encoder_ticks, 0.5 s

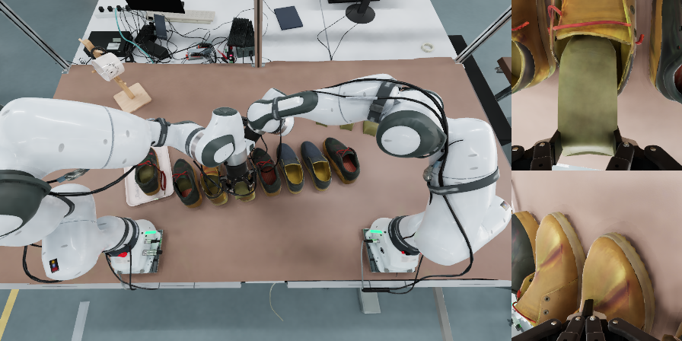R joints 30 48 26 -93 39 138 -3, 339 120 74, -44 54 -72, 18 -73 -66, 0. L joints -71 7 10 -134 -30 128 -53, 164 82 144, -40 -7 -91, 24 -97 -3, 54. Camera -48 16 931, 35 1 -94, 0 -100 -1
2389,2597,2341,995,2495,3621,2009,0,1245,2131,2157,522,1708,3508,1446,54

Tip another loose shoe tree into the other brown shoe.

2387,2620,2344,1003,2499,3632,1991,0,1271,2190,2177,538,1701,3560,1510,14
